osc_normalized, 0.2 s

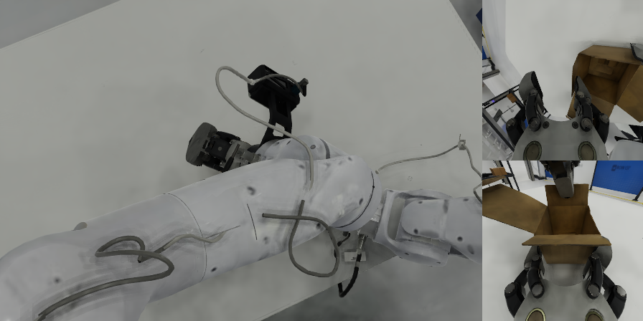R 370 -81 43, 68 73 -9, 73 -68 0, 92. L 428 -21 127, 52 28 -81, -56 -60 -57, 60. Camera 222 36 908, 22 -11 -97, -44 -90 0

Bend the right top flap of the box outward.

[0.000, 0.000, 0.000, 0.000, 0.000, 0.000, -0.58, 0.041, 0.040, -0.004, 0.000, -0.001, -0.002, -0.18]
